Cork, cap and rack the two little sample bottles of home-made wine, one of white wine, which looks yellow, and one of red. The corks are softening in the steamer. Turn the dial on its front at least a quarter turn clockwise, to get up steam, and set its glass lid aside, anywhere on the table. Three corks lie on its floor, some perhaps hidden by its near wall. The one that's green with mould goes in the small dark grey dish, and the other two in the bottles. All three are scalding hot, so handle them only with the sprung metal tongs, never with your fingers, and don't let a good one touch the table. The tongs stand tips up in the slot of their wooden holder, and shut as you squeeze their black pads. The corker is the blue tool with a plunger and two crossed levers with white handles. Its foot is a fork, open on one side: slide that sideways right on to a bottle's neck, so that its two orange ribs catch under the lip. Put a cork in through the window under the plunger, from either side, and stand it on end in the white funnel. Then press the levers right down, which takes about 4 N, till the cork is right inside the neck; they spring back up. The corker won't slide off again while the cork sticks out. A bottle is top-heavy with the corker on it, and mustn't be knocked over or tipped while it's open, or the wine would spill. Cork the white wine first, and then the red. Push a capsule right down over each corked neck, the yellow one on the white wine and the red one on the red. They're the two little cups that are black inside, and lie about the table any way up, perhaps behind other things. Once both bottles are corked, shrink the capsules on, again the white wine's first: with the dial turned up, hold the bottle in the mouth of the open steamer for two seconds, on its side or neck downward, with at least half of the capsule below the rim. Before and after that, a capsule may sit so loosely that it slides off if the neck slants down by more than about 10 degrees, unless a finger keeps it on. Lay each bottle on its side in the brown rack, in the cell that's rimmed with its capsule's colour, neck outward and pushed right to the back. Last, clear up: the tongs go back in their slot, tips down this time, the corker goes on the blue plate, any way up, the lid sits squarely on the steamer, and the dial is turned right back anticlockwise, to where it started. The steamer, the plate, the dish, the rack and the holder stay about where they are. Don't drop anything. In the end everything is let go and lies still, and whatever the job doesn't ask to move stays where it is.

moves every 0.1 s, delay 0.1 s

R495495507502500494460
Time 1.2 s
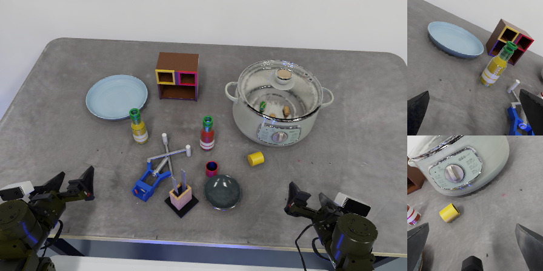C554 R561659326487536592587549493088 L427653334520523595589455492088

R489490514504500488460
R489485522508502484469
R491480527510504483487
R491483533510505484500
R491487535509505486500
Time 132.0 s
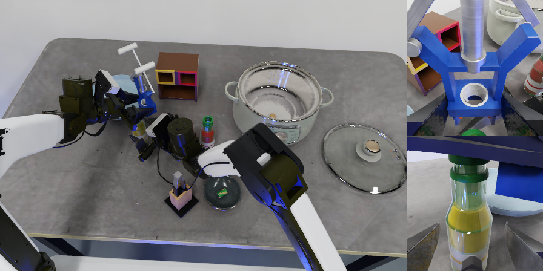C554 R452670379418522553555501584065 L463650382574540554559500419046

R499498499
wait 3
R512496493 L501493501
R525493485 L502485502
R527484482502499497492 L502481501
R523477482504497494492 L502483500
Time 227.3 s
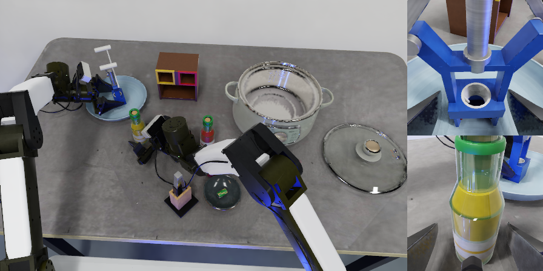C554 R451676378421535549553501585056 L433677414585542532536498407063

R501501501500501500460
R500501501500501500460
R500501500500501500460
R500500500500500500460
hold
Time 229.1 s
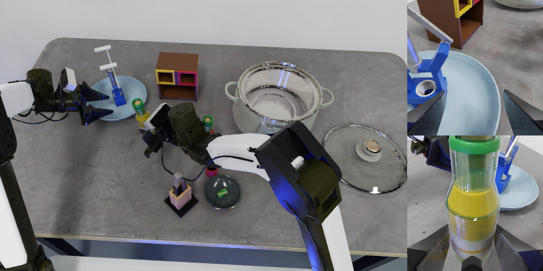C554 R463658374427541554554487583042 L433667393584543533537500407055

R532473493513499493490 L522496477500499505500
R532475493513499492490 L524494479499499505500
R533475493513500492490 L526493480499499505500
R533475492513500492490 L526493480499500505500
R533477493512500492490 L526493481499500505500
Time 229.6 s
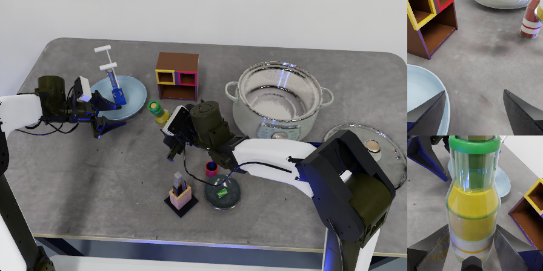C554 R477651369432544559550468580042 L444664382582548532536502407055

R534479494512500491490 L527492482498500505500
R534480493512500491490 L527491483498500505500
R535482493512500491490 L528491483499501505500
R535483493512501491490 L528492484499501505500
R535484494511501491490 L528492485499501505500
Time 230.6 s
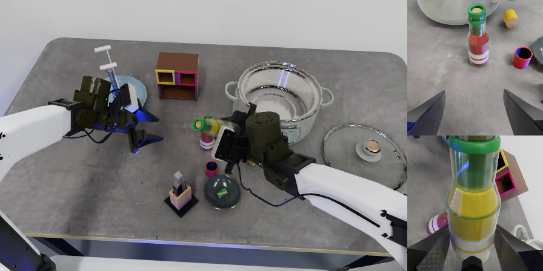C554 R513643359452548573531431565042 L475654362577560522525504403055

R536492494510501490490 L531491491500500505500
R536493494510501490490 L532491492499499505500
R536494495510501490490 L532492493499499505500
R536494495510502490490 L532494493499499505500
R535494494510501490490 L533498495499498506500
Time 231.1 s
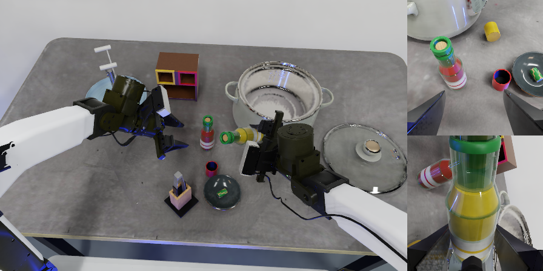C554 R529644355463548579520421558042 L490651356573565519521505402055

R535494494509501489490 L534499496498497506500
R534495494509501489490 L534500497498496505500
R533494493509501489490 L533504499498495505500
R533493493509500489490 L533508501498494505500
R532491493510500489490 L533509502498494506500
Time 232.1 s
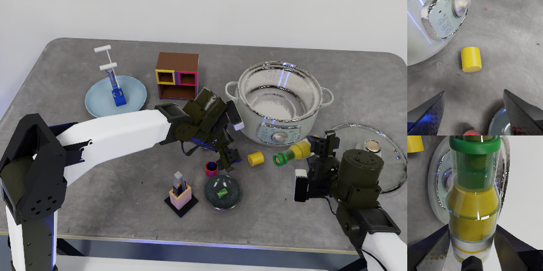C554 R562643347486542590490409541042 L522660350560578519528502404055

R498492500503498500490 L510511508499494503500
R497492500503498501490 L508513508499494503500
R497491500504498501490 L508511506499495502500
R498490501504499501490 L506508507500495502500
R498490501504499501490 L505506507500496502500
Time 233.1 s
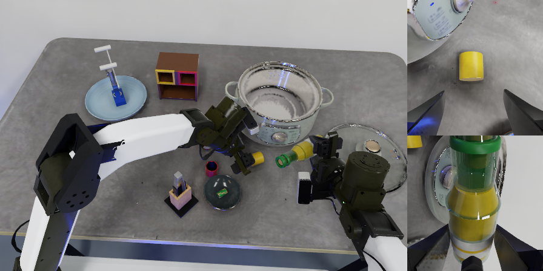C554 R562642346485540591488408538042 L529669353553582520536499407055

L501501505
L501499505
L500499505
L500500505
L500500504
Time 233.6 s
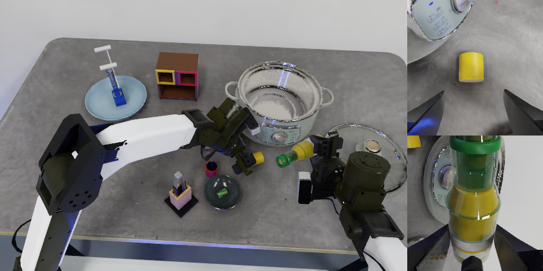C554 R562641346485539591488408538042 L529669353553582521537499407055

L500500503
L500499502
hold
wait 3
L506508503
L512516506500501500500
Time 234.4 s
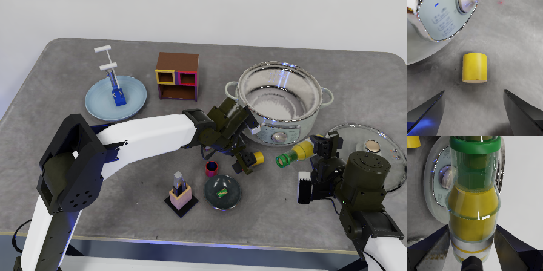C554 R562641346485539591488408538042 L529669354552582522538500408055

L509514504
L508512503
L510509504
L510512503
L508511502
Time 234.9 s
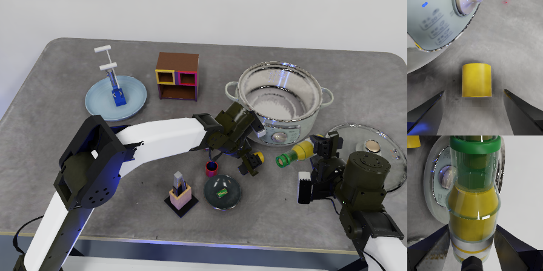C554 R562641346485539591488408538042 L534676356552583522538500407055

L506508502
L505506502
L504505501
L504505501
L504506501
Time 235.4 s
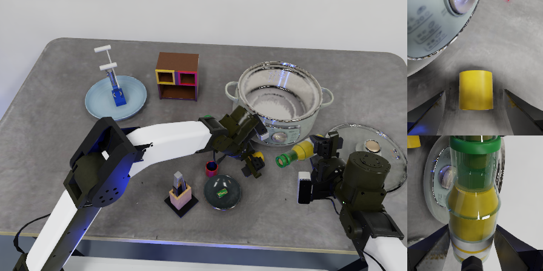C554 R562641346485539591488408538042 L537680357552582521538500407055

L504506502
L503505501
L501502500
hold
L500500500500501500493
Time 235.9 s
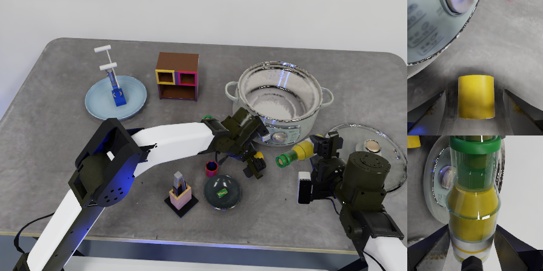C554 R562641346485539591488408538042 L538682358552582521538500407055

L500500500500501500493
L500501499500501500486
L500501499500500500486
L500501499500500500486
L500501499500500500486
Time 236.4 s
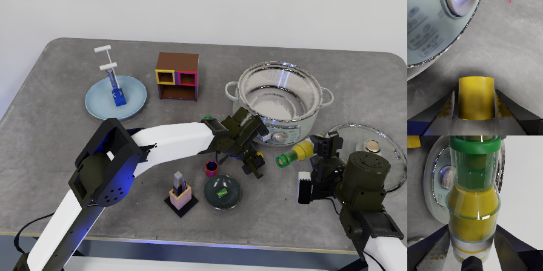C554 R562641346485539591488408538042 L538681358553582522538500407036

L500501499500501500486
L500501499500501500486
L499501499500500500493
L499501499500500500493
L499501499499500501493
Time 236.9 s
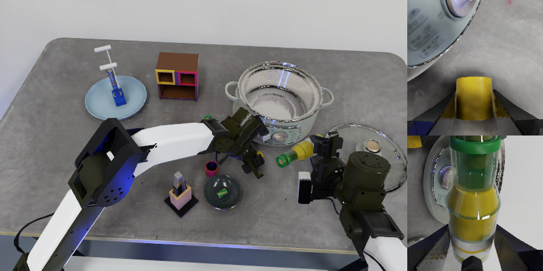C554 R562641346485539591488408538042 L538681358553582522538501407033

hold
hold
hold
hold
L500486500
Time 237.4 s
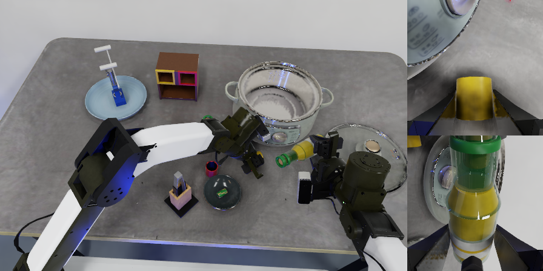C554 R562641346485539591488408538042 L538681358553582522538500407033

L500472499
L499458489497498497490
L499450479493497494490
L498451467488496492490
L495458460485494493490
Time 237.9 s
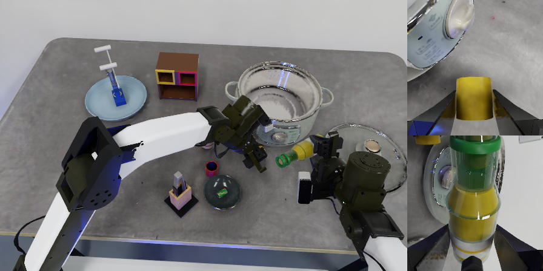C554 R562641346485539591488408538042 L537667352554582517539493408033

L493459457483494493490
L494457458483494493490
L493457459483494494490
L493458458483494495490
L501468471486495497490
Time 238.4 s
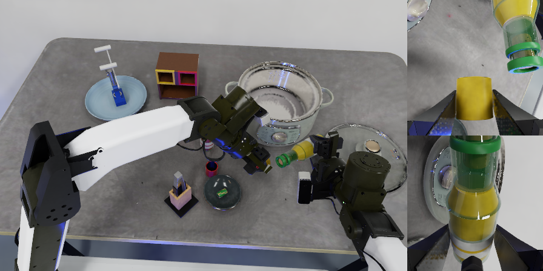C554 R562641346485539591488408538042 L533647333560580501546466418033

L510478486490497498490
L508489496495498499490
L502495499
L501495500
L502494502
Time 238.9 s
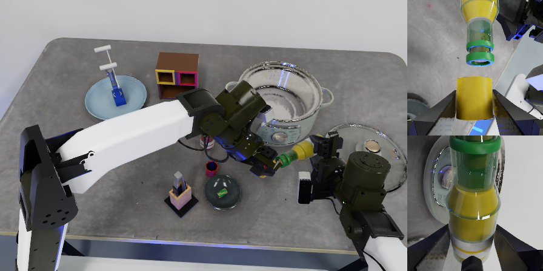C554 R562641346485539591488408538042 L535641327561579493549456425033

L502495502
L501495501
L501496501
L501496501
L501496501
L500497501
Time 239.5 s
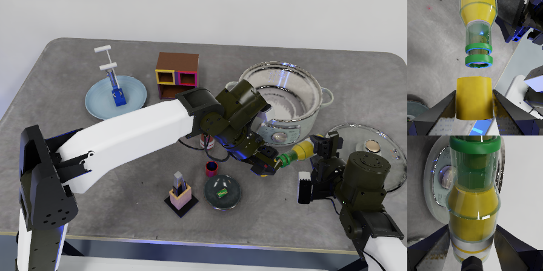C554 R562641346485539591488408538042 L535640327561579494549456425033

hold
hold
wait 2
L503501500
L506501501
L508502501
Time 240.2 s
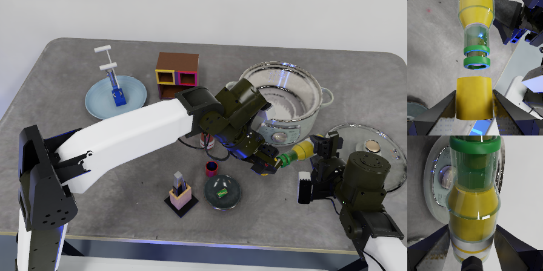C554 R562641346485539591488408538042 L536639327562578494549456425033

L506505500
L502505500
L500504500
L500504500
L500504500
L499504500
L499503500
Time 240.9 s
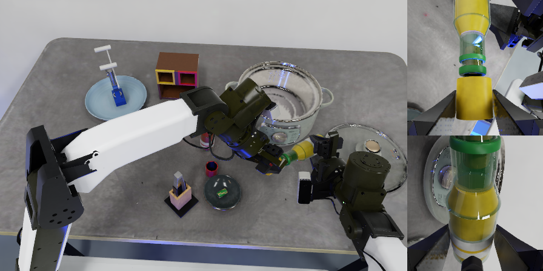C554 R562641346485539591488408538042 L538639327562578494548456424033

L499503500
L500502500
hold
hold
hold
hold
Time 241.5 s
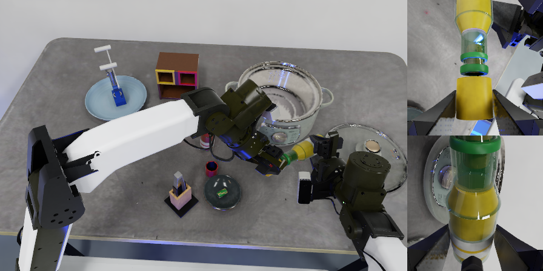C554 R562641346485539591488408538042 L538640327562579494549456425033

L501500501501500499490
hold
L504500503
L506500503
L505500503
L505501503
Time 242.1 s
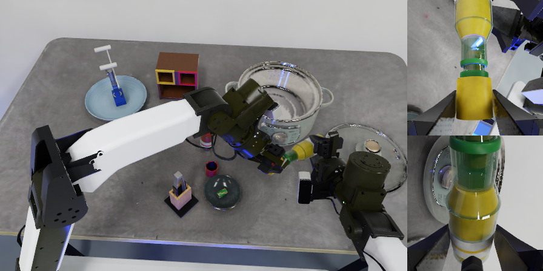C554 R562641346485539591488408538042 L539640328562578494549456424033

L506500504
L505501504
L505501504
L506500504
L505500503
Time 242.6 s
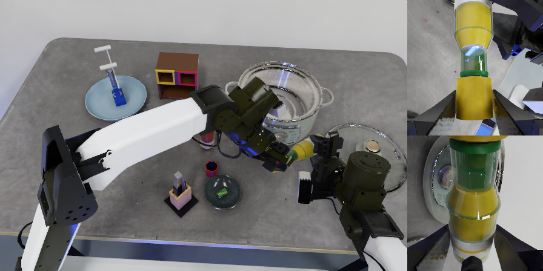C554 R562641346485539591488408538042 L542640330562578494548456424033

L505501503
L506500504
L505500504
L505500504
L506501504
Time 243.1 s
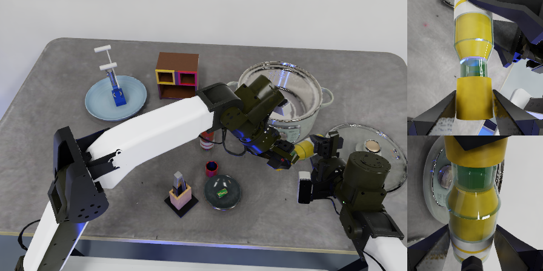C554 R562641346485539591488408537042 L544641331562578494549456424033

L506500504
L505500504
L506500504
L505500504
L507500505
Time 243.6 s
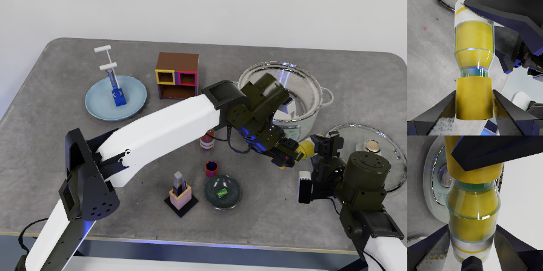C554 R563641346486539591488408538042 L546641332561579494549456425033

R497499500 L509500506
R497500500 L508499506
R495499499 L500500500500500500490
R494498499500497501490 L500500500
R494498500
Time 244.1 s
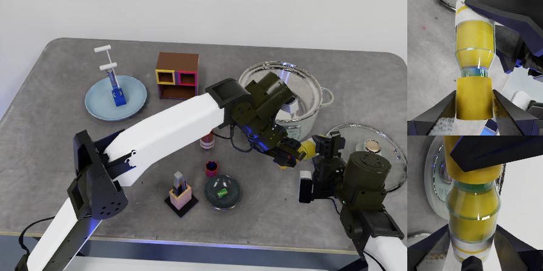C554 R564642346487540591488408539042 L547641332560580492549456425033

R497498500 L502500502
R497498500 L503500503
R498498500 L503500503
R498498500 L503500503
R498498500 L503499503501500499523
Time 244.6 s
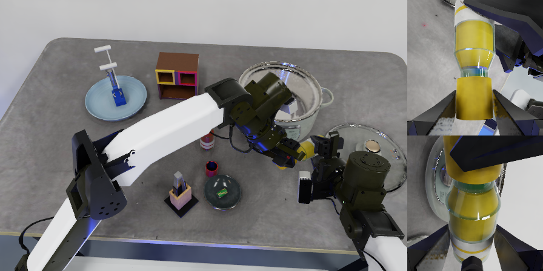C554 R563642346486540591488409539042 L547641332560580492549456425033

R498498500 L503499502501500499523
R502499501 L501501501500500500515
R511502502500506498490
R509502502500505498490 L499501499
R506502501500503499490
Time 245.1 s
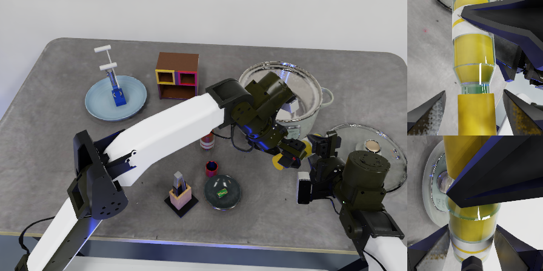C554 R561640346483539591488408537042 L548641333561579494549456425055

R503502500
R502502500
R501502500
R501502500
hold
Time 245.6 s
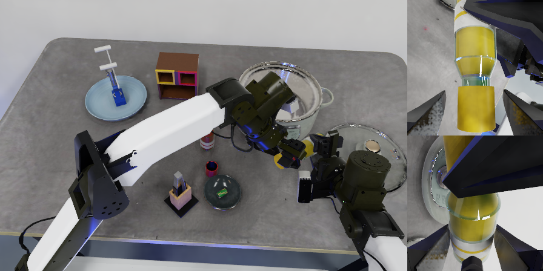C554 R562641346485539591488408537042 L547641333560580493549456425055

hold
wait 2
L493491500
L486483501
R505492511496499497490 L484478501
R510484522492499494490 L485477501
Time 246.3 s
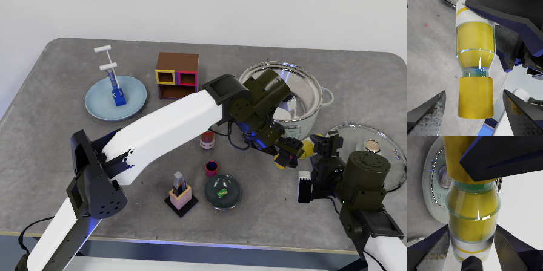C554 R563641347485540590487409539042 L545639333560580492550456425055

R511479525492498493490 L487482500
R508482525490496493490 L492489499
R507485526488495494490 L497494499
R505486524489495495490 L499497499
R501491526487494495490 L499498499
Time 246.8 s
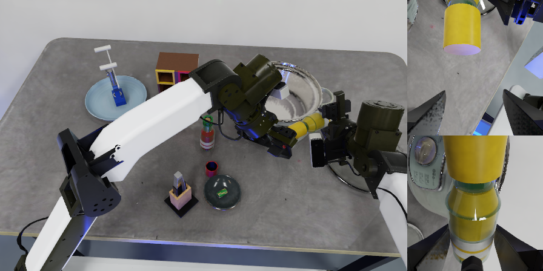C554 R568632361487555583478417551042 L541633334560580493550456425055

R497494530486494494490
R496498524487495495490
R494504523487496494490
R492508527486497493490
R492509524488497493490
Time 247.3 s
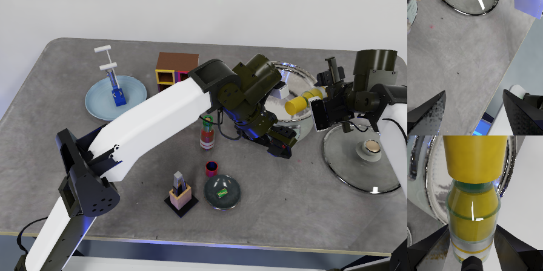C554 R568629376487570570467430564042 L541633334560580493549456425055

R492513522488498492490
R491515525488499490490
R491516521489499491490
R492518520489500490490
R491519523489500488490
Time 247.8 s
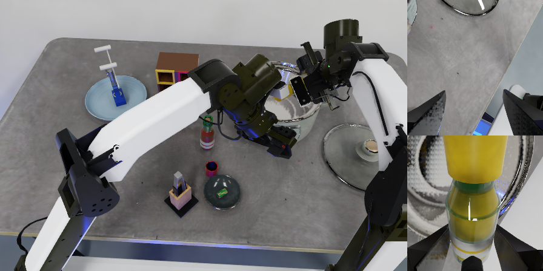C554 R564634390495582558458446573042 L541633334560580493549456425055

R492518519491500489490
R493523515490500489490
R494523516491501488490
R494522512492500490490
R498523502494500494490
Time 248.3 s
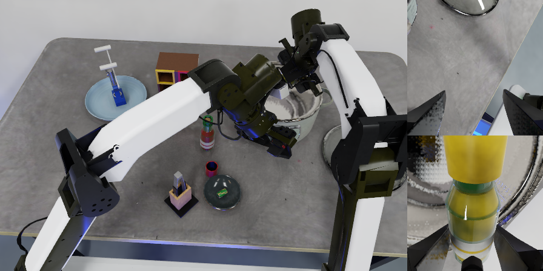C554 R561643402509587548451462579042 L541633334560580493549456425055

R502521497496500497490
R501520497497500498490
R501512497
R501510498
R500511497
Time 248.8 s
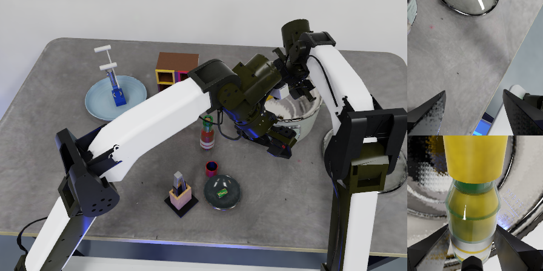C554 R560650403512588545450466580042 L541633334560580493549456425055

R501512496
R501510496
R500508497
R500508497
R501508496
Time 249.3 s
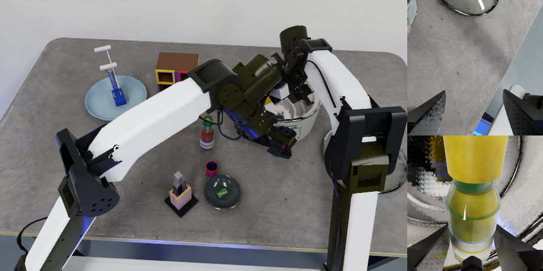C554 R560654403512588545450466580042 L541633334560580493549456425055

R501506496
R500503496
R500501496
R501502496
R501502496
